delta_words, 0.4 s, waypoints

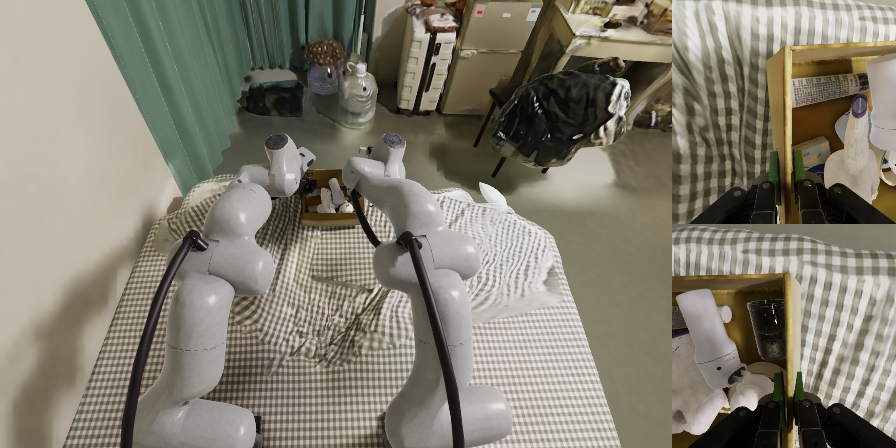R 110 1087 876, -21 96 20, 98 19 8, 10. L -104 1084 863, 16 97 20, 99 -17 1, 14. Camera 1215, 1 83 56, 100 -1 0

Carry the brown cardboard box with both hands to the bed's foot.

R left 8 down 6 away 8 cw 1 close 9 L left 8 down 10 away 14 tipaway 2 cw 1 tipright 1 close 13
